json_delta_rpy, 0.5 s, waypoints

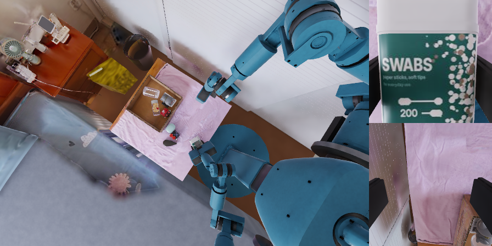R 456 -216 159, 5 -7 -100, 0 100 -7, 72. L 317 46 25, 30 -15 -94, -43 -90 0, 62. Camera 429 21 1052, 3 -4 -100, -83 -56 0

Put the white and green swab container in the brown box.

{"right": {"position": {"x": 0.1, "y": -0.2, "z": -0.1}, "rotation": {"roll": 0.0, "pitch": 0.0, "yaw": -0.1}}, "left": {"position": {"x": 14.7, "y": 2.1, "z": 47.1}, "rotation": {"roll": 0.3, "pitch": -0.8, "yaw": -1.1}, "grip": 0.70}}
